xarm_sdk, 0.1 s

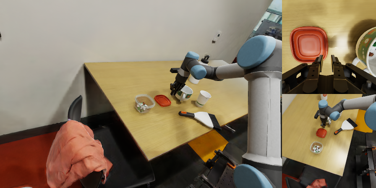R 633 -342 83, 0 0 -100, -27 -96 0, 19. Camera 296 644 661, 42 -71 -56, -71 -64 29
arm.set_servo_cartesian([633.5, -341.7, 82.9, -179.9, -0.1, -15.9])
arm.set_gripper_position(193)

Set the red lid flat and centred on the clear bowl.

arm.set_servo_cartesian([631.1, -340.4, 77.7, -179.8, 0.4, -15.9])
arm.set_gripper_position(192)
